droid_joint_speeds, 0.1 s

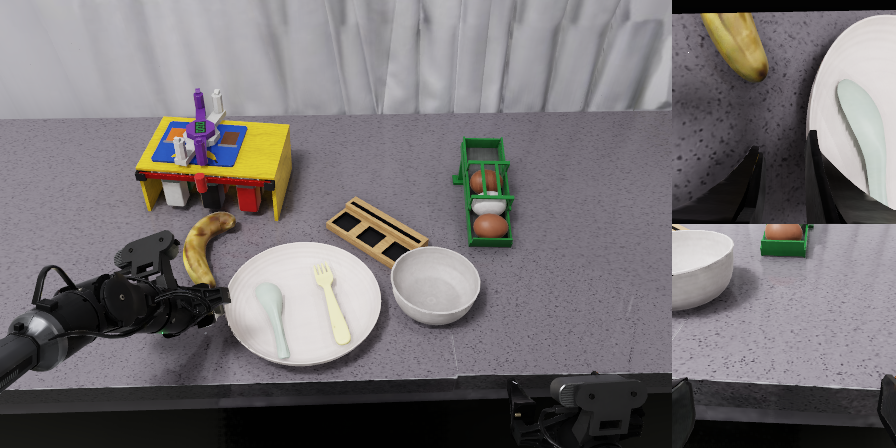R joints 6 1 2 2 21 1, 177 -275 39, 94 10 -34, 9 -100 -3, 100. L joints -14 70 -36 -29 23 1, 293 175 44, 57 -33 -75, 1 -91 41, 27. Camera -251 0 726, 72 0 -69, 0 -100 0

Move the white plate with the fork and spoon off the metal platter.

[0.00, 0.00, 0.00, 0.00, 0.00, 0.00, 0.00, -0.02, -0.01, 0.00, 0.07, -0.01, -0.07, 0.74]
